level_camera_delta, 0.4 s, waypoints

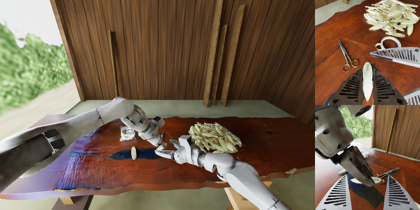R 39 553 542, -65 37 66, 71 0 71, 109. L 31 565 562, 38 85 37, 70 -1 -71, 27. Base. Camera 638, 0 46 89, 100 0 0

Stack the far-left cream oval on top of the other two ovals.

R579483473495505497494 L485493501501496500494 B500500500
